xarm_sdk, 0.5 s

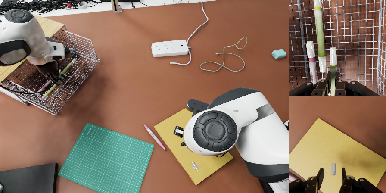R 61 -234 88, 27 -15 -95, -51 -86 -1, 40. L 415 290 49, 6 12 -99, -58 -81 -14, 12. Camera -133 -55 716, 53 -5 -85, -13 -99 -3
right.set_servo_cartesian([60.8, -234.2, 88.4, -179.5, -18.2, -31.1])
right.set_gripper_position(384)
left.set_servo_cartesian([414.9, 290.3, 48.8, -172.0, 1.2, -35.4])
left.set_gripper_position(117)

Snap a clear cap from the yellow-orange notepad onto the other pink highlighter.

right.set_servo_cartesian([60.7, -228.1, 88.0, -179.8, -17.8, -30.9])
right.set_gripper_position(380)
left.set_servo_cartesian([416.1, 291.1, 48.7, -172.0, -0.1, -33.3])
left.set_gripper_position(0)
